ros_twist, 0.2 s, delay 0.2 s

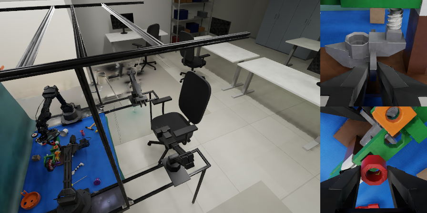R 117 -62 142, 1 2 -100, 78 62 2, 27. L 81 -37 33, 99 -11 -13, -11 -99 0, 7. Camera -346 1033 1182, -32 -70 -63, -91 42 0

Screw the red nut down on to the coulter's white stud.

right_twist: {linear: {x: 0.000, y: 0.001, z: -0.003}, angular: {x: 0.00, y: 0.00, z: 0.00}}
right_gripper: {position: 0.000}
left_twist: {linear: {x: 0.003, y: -0.001, z: -0.001}, angular: {x: 0.00, y: 0.00, z: 0.00}}
left_gripper: {position: 0.000}
